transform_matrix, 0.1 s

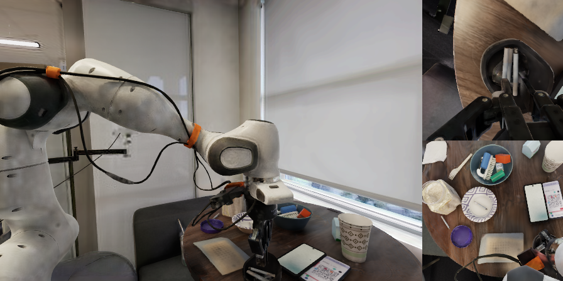R 494 -164 77, 1 -1 -100, 83 55 1, 18. Camera 163 -556 411, 44 90 -7, 90 -44 -2
matrix: -0.550 0.835 0.011 0.494 0.835 0.551 -0.008 -0.164 -0.012 0.005 -1.000 0.077; gripper: 0.018

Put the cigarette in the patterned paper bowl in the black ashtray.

matrix: -0.738 0.675 -0.006 0.519 0.675 0.738 -0.001 -0.116 0.004 -0.005 -1.000 0.126; gripper: 0.020
